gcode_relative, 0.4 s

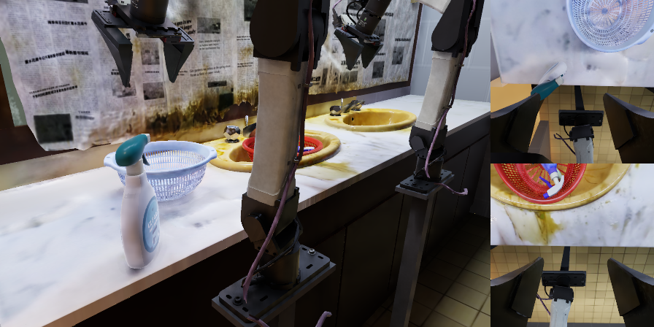R 272 -354 309, 46 0 -89, 0 -100 1, 87. L 274 360 316, 49 2 -87, 2 -100 -1, 87. Camera -296 663 367, 69 -65 -33, -69 -73 0

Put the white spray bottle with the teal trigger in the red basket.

T2 G91 G1 X-17.3 Y21.0 Z-25.6 A1.4 B-5.4 C-18.2 S87.0
